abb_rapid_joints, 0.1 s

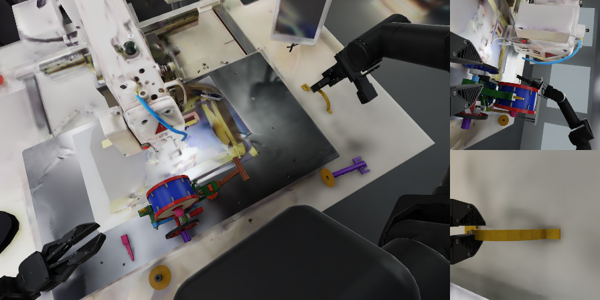R joints 70 -117 -33 -66 79 -34 -15, 482 -550 3, 33 3 -94, -12 99 -1, 12. L joints -75 82 -128 -93 79 -47 -61, 328 261 138, 21 -97 -8, -96 -22 14, 29. Camera 137 14 757, 35 -19 -92, -47 -88 0
T_ROB_R: MoveAbsJ [70.0,-117.3,-32.8,-66.0,79.0,-34.2,-14.7], vmax, fine, tool0;
T_ROB_R: g_MoveTo 11.7;
T_ROB_L: MoveAbsJ [-74.6,82.3,-127.6,-92.5,79.3,-47.4,-60.8], vmax, fine, tool0;
T_ROB_L: g_MoveTo 29.3;

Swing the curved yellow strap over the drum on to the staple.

T_ROB_R: MoveAbsJ [69.7,-117.3,-32.8,-66.2,79.0,-34.3,-14.6], vmax, fine, tool0;
T_ROB_R: g_MoveTo 0.0;
T_ROB_L: g_MoveTo 30.1;
